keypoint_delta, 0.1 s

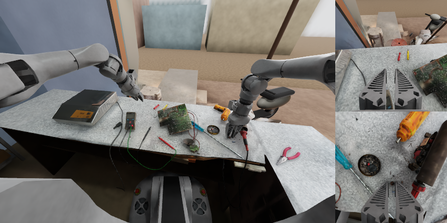R 381 553 513, 0 100 0, 100 0 8, 24. L -186 424 717, 15 82 56, 96 0 -26, 31. Base. Camera 573, 0 59 81, 100 -1 0

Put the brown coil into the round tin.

R501500501495501499504501500 L500500500504500499496500501 B500500500
